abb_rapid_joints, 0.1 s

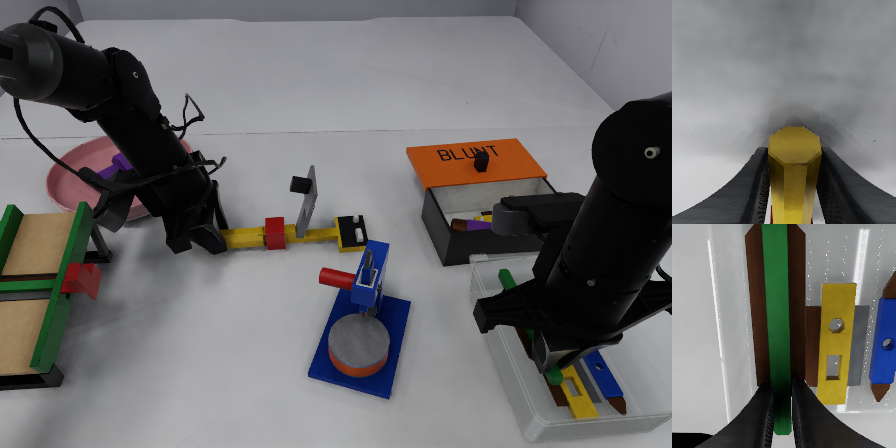R joints 24 91 -39 -3 44 21, 215 -221 64, 0 0 -100, 6 -100 0, 9. L joints -13 133 -93 -23 50 -96, 428 117 19, 3 -31 -95, 100 6 1, 25. Camera -2 -16 427, 74 -4 -67, -5 -100 0
T_ROB_R: MoveAbsJ [23.7,90.6,-39.5,-2.9,43.6,20.8], vmax, fine, tool0;
T_ROB_R: g_MoveTo 9.5;
T_ROB_L: MoveAbsJ [-13.5,132.8,-93.1,-22.5,50.0,-95.5], vmax, fine, tool0;
T_ROB_L: g_MoveTo 25.0;

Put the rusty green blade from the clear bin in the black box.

T_ROB_R: MoveAbsJ [22.0,89.5,-46.1,-5.8,50.4,12.5], vmax, fine, tool0;
T_ROB_R: g_MoveTo 0.0;
T_ROB_L: g_MoveTo 0.0;
